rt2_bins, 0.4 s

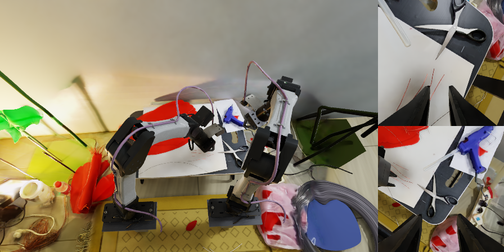R 288 -289 211, 23 29 -93, 55 -83 -12, 40. L 249 -135 89, 2 -47 -88, -84 -49 25, 21. Camera -180 -35 902, 56 -1 -83, -4 -100 -2

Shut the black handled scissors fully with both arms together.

0 131 120 99 133 136 165 191 118 105 129 142 155 176 194
